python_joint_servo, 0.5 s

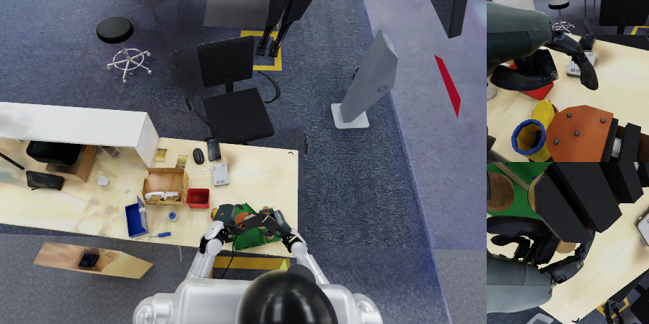R joints -2 -3 28 -97 18 11 10, 347 -57 162, 5 85 -52, 100 0 9, 55, tips 23 87 132, 2 164 142, -23 94 76, -48 99 82, -69 120 74. L joints -4 -7 -22 -110 -50 -37 30, 348 37 216, 6 -52 -85, -100 1 -8, 78, tips 19 -57 74, 12 -167 143, -18 -101 65, -33 -120 76, -54 -128 64. Camera 46 55 1357, 45 -2 -89, -1 -100 2
right.servo_j([-0.040, -0.047, 0.482, -1.685, 0.306, 0.196, 0.173])
right.gripper.move(0.055)
right.move_thumb(0.023, 0.087, 0.132)
right.move_index(0.002, 0.164, 0.142)
right.move_middle(-0.023, 0.094, 0.076)
right.move_ring(-0.048, 0.099, 0.082)
right.move_little(-0.069, 0.120, 0.074)
left.servo_j([-0.072, -0.123, -0.392, -1.928, -0.865, -0.651, 0.529])
left.gripper.move(0.078)
left.move_thumb(0.019, -0.057, 0.074)
left.move_index(0.012, -0.167, 0.143)
left.move_middle(-0.018, -0.101, 0.065)
left.move_ring(-0.033, -0.120, 0.076)
left.move_little(-0.054, -0.128, 0.064)

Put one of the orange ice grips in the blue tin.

right.gripper.move(0.005)
right.move_thumb(0.023, 0.086, 0.132)
right.move_index(0.002, 0.163, 0.142)
left.servo_j([-0.074, -0.084, -0.442, -1.791, -0.878, -0.501, 0.468])
left.gripper.move(0.087)
left.move_thumb(0.019, -0.058, 0.075)
